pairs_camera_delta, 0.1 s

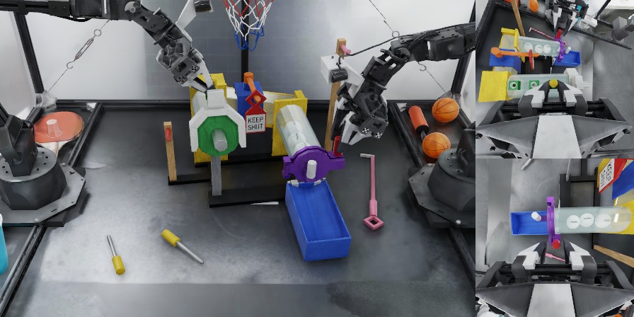R 203 -34 1005, -43 76 48, -13 -58 80, 38. L -49 -131 965, 65 66 39, 13 41 -90, 17. Camera 729, 0 -81 -59

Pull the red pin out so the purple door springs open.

R: position x=+2 y=+2 z=+2 rotation rx=+0.0 ry=+0.2 rz=-0.5 grip=+1 | L: position x=-2 y=-4 z=-3 rotation rx=+0.0 ry=+0.3 rz=-0.4 grip=-17
